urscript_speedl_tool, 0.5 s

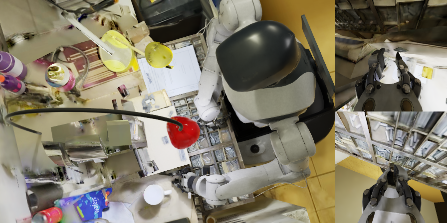R 203 1878 236, 19 96 -21, -44 28 85, 7. L 28 1783 1, -63 76 19, 4 27 -96, 26. Camera 1805, 0 99 16, 100 0 0

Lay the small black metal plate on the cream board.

speedl(in_tool([0.000, 0.000, 0.000, 0.00, 0.00, 0.00]), a=5) # right
rq_move(242) # right
speedl(in_tool([0.019, 0.019, -0.041, -0.06, 0.09, 0.22]), a=5) # left
rq_move(200) # left
